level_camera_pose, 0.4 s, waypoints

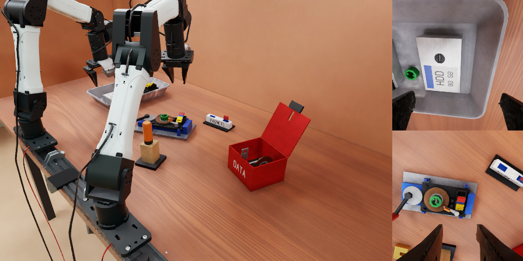R -58 327 916, 5 98 20, 99 -2 -16, 37. L -366 404 1122, 4 99 10, -72 9 -69, 86. Camera 521, 0 50 87, 100 0 0
R486582479505598520599498484037 L408601530504599510428509431086

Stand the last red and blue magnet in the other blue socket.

R488597481503599513595501470036 L408601530504599510428509431087
